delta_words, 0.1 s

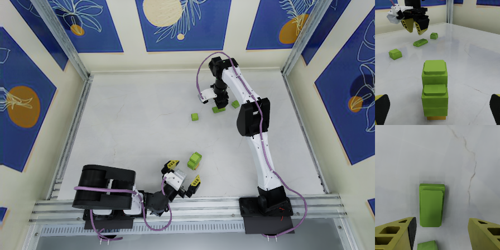R 138 795 603, -2 100 5, -34 -6 94, 49. L -10 752 243, 59 11 80, 80 1 -60, 92. Camera 851, -1 86 51, 100 1 0

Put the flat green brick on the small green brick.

R right 9 down 5 near 3 tipnear 2 tipright 1 open 1 L right 0 tipaway 0 open 1
